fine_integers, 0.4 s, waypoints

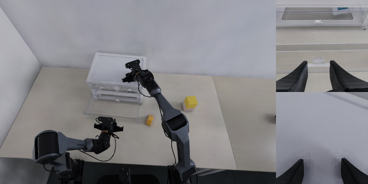R 509 1 243, 64 37 -67, 50 -87 -1, 50. L 256 104 109, 81 -4 -58, -6 -100 -1, 29. Camera -105 -49 1016, 53 0 -84, 5 -100 3
50893,65,24310,-26015,-6904,-11431,4966,25560,10402,10879,27759,-843,14298,2898

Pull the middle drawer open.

50325,-984,27961,-26431,-6717,-10749,5034,25378,10629,10879,27752,-862,14308,1814
